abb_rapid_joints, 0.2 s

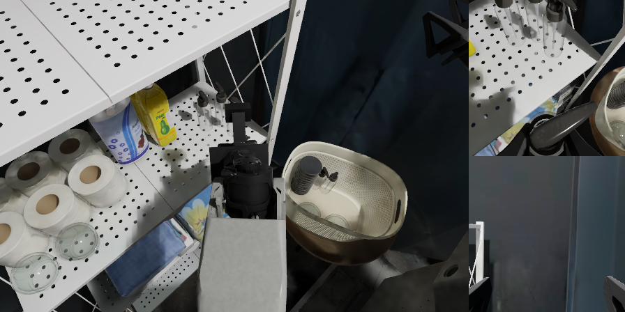R joints 12 -5 -4 147 -4 -22 0, 457 -236 340, 92 2 38, 0 -100 4, 89. L joints 30 65 -33 -124 81 55 -14, 556 207 159, 59 -42 -69, -59 -81 -1, 26. Camera 340 400 610, 40 -35 -85, -66 -76 1
T_ROB_R: MoveAbsJ [11.8,-4.7,-3.7,146.8,-3.7,-22.4,-0.5], vmax, fine, tool0;
T_ROB_R: g_MoveTo 89.2;
T_ROB_L: MoveAbsJ [30.2,65.1,-33.0,-123.5,80.7,54.7,-14.3], vmax, fine, tool0;
T_ROB_L: g_MoveTo 25.8;

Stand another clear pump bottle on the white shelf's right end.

T_ROB_L: MoveAbsJ [37.4,58.4,-37.5,-114.3,85.9,54.4,-25.2], vmax, fine, tool0;
T_ROB_L: g_MoveTo 0.0;
